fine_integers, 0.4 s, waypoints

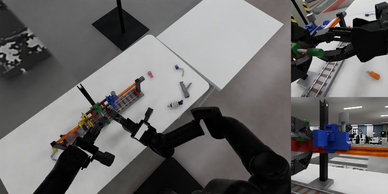R 596 -57 149, 98 22 -3, -3 -1 -100, 27. L 557 -10 182, 39 -68 -63, 3 69 -73, 16. Camera 242 6 1053, 28 -27 -92, -69 -72 0
59587,-5660,14890,-13328,10635,-10336,2674,55745,-1021,18217,-1839,25331,-10978,1641

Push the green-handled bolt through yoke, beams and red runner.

59602,-5629,14983,-13310,10608,-10343,0,55929,-1213,18225,-2090,24946,-10781,0
